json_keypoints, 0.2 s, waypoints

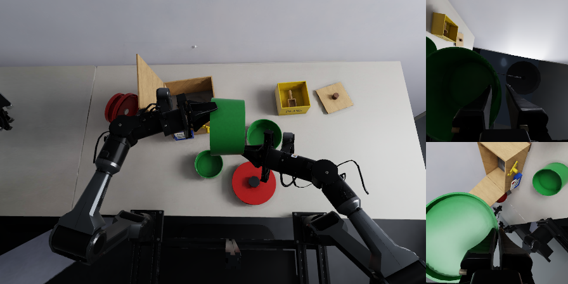R 206 -48 303, 38 86 -33, -65 -1 -76, 5. L 275 40 430, 35 -93 -11, 20 -4 98, 24. Camera -1 1 1031, 30 5 -95, 1 -100 -5
{"right": {"points": [160.3, -151.8, 343.3, 214.3, -48.4, 312.7, 198.3, -48.5, 293.9]}, "left": {"points": [233.9, 151.6, 442.8, 279.8, 38.9, 450.9, 271.0, 40.7, 408.1]}}

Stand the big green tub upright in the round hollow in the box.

{"right": {"points": [160.4, -151.8, 343.3, 212.9, -48.4, 310.9, 199.9, -48.5, 295.7]}, "left": {"points": [235.5, 149.4, 444.1, 281.0, 36.6, 453.0, 272.8, 38.4, 410.2]}}
